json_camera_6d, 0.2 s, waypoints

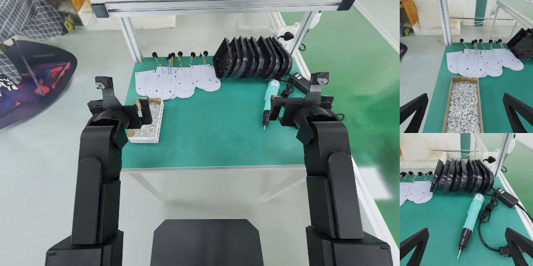R 258 -98 505, 1 -61 80, 100 -1 -2, 99. L -200 -90 504, 1 -61 79, 100 -2 -2, 99. Base. Camera 581, -1 -50 -87
{"right": {"position": [0.258, -0.098, 0.505], "rotation": [-0.023, -0.796, -0.605, 1.000, -0.012, -0.022], "gripper": 0.099}, "left": {"position": [-0.200, -0.090, 0.504], "rotation": [-0.031, -0.790, -0.613, 1.000, -0.021, -0.024], "gripper": 0.099}, "base": [0.000, 0.000, 0.000]}

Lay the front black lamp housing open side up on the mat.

{"right": {"position": [0.258, -0.098, 0.505], "rotation": [-0.023, -0.797, -0.604, 1.000, -0.012, -0.022], "gripper": 0.099}, "left": {"position": [-0.200, -0.090, 0.504], "rotation": [-0.031, -0.790, -0.612, 1.000, -0.021, -0.024], "gripper": 0.099}, "base": [0.008, -0.006, 0.000]}
